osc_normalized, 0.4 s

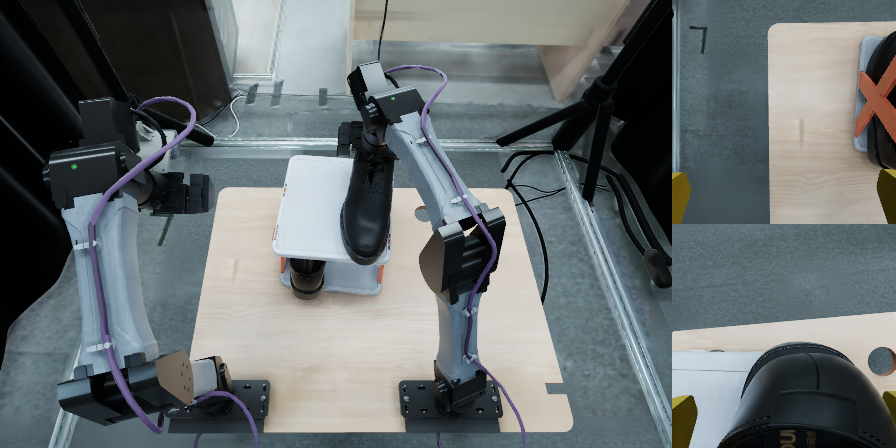R 466 -77 231, 46 0 -89, -6 -100 -3, 92. L 281 278 321, 48 0 -88, 0 -100 1, 93. Camera -110 5 892, 51 -1 -86, 0 -100 1

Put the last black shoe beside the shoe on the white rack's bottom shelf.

[0.010, -0.013, 0.000, -0.014, -0.022, -0.010, -0.99, 0.000, 0.000, 0.000, 0.000, 0.000, 0.000, -1.00]
